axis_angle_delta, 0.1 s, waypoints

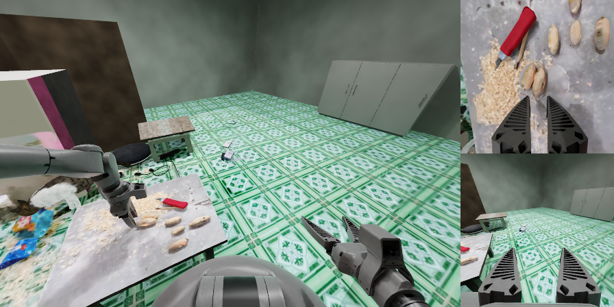R 343 -271 239, 93 0 -37, 0 -100 0, 119. L 469 458 51, 8 5 -100, -92 -38 -9, 44. Base. Camera 37 27 689, 84 0 -54, 0 -100 0

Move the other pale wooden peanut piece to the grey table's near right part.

right position: 0.0 0.0 0.0
left position: 0.0 0.0 -0.5; rotation: -0.94 0.08 0.33 0.2; gripper: 4.5
base: 0.0 0.0 0.0
